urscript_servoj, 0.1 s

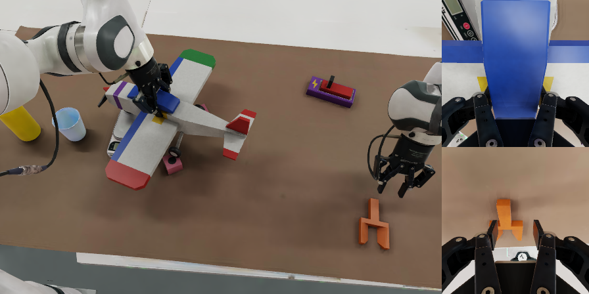R joints 11 -2 -16 -136 2 105 3, 355 -423 66, -48 7 -87, -13 -99 0, 50. L joints -21 2 2 -119 -20 121 -78, 516 198 136, -10 -28 -96, 95 -31 -1, 57. Camera -4 8 856, 49 3 -87, 9 -100 2
servoj([0.1895, -0.0362, -0.2754, -2.3665, 0.0335, 1.8406, 0.0494]) # right
rq_move(109) # right
servoj([-0.3748, 0.0390, 0.0307, -2.0738, -0.3436, 2.1061, -1.3686]) # left
rq_move(88) # left

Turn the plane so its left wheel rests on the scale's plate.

rq_move(111) # right
servoj([-0.3679, 0.0241, 0.0266, -2.0881, -0.3431, 2.1084, -1.3729]) # left
rq_move(206) # left
